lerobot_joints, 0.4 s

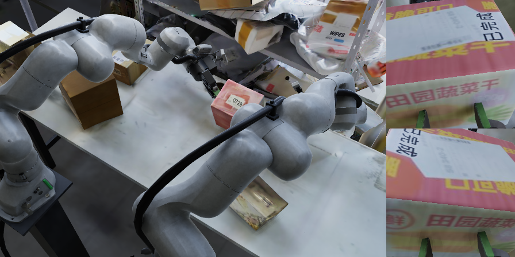R joints -20 52 2 -76 48 73 -87, 583 -275 149, -36 88 -31, 66 1 -75, 51. L joints -18 57 6 -72 -78 83 58, 585 -107 157, -45 -88 -17, -31 -3 95, 51. Camera -303 -552 1260, 51 32 -79, 54 -84 0
{"right_j1.pos": -20.2, "right_j2.pos": 51.9, "right_j3.pos": 2.4, "right_j4.pos": -75.7, "right_j5.pos": 47.9, "right_j6.pos": 72.8, "right_j7.pos": -86.5, "right_grip.pos": 59, "left_j1.pos": -17.8, "left_j2.pos": 56.7, "left_j3.pos": 6.5, "left_j4.pos": -72.4, "left_j5.pos": -78.3, "left_j6.pos": 83.4, "left_j7.pos": 58.2, "left_grip.pos": 58}

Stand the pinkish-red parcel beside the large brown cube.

{"right_j1.pos": -15.7, "right_j2.pos": 45.1, "right_j3.pos": 4.9, "right_j4.pos": -84.3, "right_j5.pos": 48.9, "right_j6.pos": 82.9, "right_j7.pos": -93.9, "right_grip.pos": 58, "left_j1.pos": -17.1, "left_j2.pos": 53.8, "left_j3.pos": 8.7, "left_j4.pos": -73.3, "left_j5.pos": -72.9, "left_j6.pos": 83.1, "left_j7.pos": 67.0, "left_grip.pos": 59}
